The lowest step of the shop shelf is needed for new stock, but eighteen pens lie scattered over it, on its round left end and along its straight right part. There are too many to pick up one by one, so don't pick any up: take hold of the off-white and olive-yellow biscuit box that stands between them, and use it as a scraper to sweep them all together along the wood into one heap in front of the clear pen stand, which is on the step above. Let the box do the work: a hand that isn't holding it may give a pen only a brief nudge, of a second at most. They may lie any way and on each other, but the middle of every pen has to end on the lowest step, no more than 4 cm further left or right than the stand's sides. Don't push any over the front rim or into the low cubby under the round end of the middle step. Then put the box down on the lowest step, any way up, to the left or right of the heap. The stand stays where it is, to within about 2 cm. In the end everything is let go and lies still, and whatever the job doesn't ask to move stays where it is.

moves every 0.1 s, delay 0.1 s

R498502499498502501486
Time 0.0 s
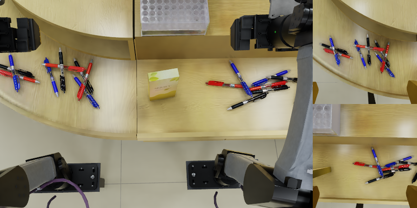C573 R559631330495588547600502506093 L424632328498588547600501503093

R497504499497504503486
R494509497493508506493
R489514496489511509500
R485518494485514512500
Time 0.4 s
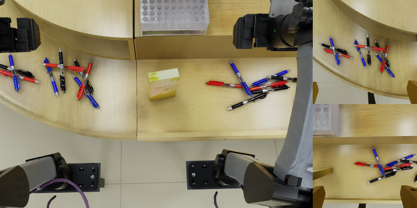C573 R558633331494589545600506501080 L424632328498588547600501503093

R484520491483516514500
R483520488483518515500
R482518487483518516500
R480520486482518516500
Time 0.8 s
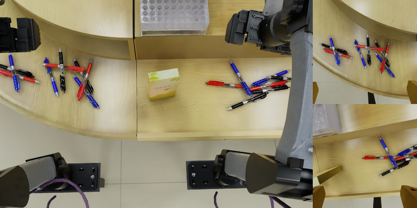C573 R555638331490593536598516486080 L424632328498588547600501503093

R480521486480517516500
R479522486480517517500
R479521485480517517500
R478520485480518517500
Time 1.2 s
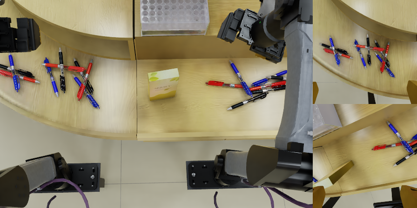C573 R550644330481595524590527465080 L424632328498588547600501503093

R478519485480517517500
R477519485480517517500
R477519484479517517500
R477518485479517517500
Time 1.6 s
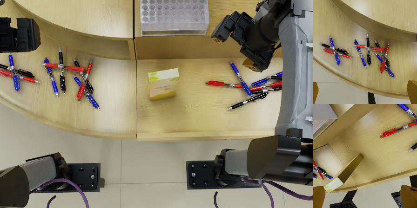C573 R547649329472595516579532449080 L424632328498588547600501503093

R477517486480517517500
R477517487480518517500
R478516489481518517500
R478515492482518517500
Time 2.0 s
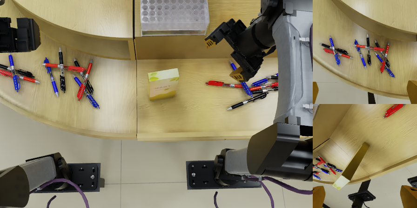C573 R541656326459591505563533429080 L424632328498588547600501503093

R479515493482518517500
R479514493482518517500
R479514493482518517500
R479513494482518517500
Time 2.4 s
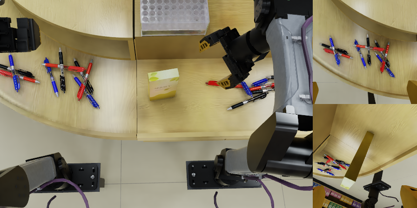C573 R536662324447585500546529416080 L424632328498588547600501503093

R479513494482519517500
R480513495481519518500
R480512495481519518500
R481511496482519517500
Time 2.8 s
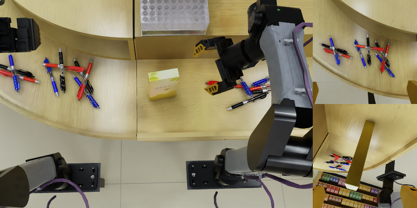C573 R531667323435576498528521406080 L424632328498588547600501503093

R482509496483517516500
R485505497486514514500
R486502497488513513500
R488502497488511512500
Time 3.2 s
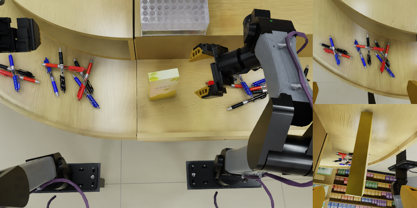C573 R527671322427569500513513402080 L424632328498588547600501503093

R489502496488510511500
R489501496489510511500
R491500495490508509500
R491499495491507509500
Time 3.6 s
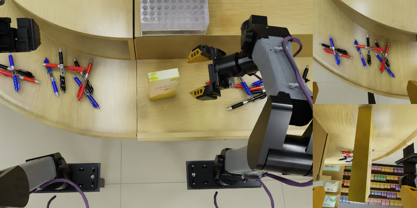C573 R525674322423564501504507400080 L424632328498588547600501503093

R491498496491507509500
R492498495492506508500
R494496494493504507500
R495494495495503505500
